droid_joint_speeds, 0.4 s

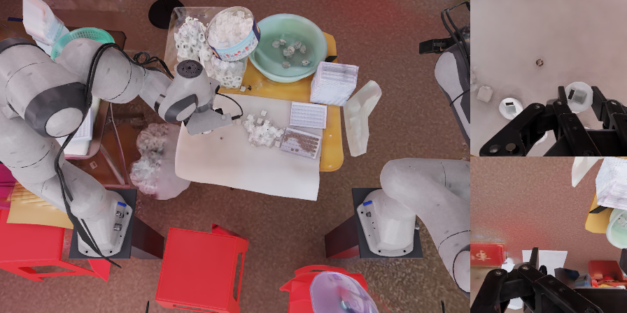R joints -3 -62 -8 -160 -2 127 -10, 352 -524 396, 48 2 -88, -3 100 1, 87. L joints -30 8 -19 -148 -3 157 -63, 282 132 56, -5 -4 -100, -27 96 -2, 32. Camera -265 11 1217, 36 2 -93, 0 -100 -2

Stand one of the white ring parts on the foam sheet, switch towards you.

[0.00, 0.00, 0.00, 0.00, 0.00, 0.00, 0.00, 0.01, 0.03, -0.05, -0.05, -0.05, 0.10, -0.09, 0.60, 1.00]
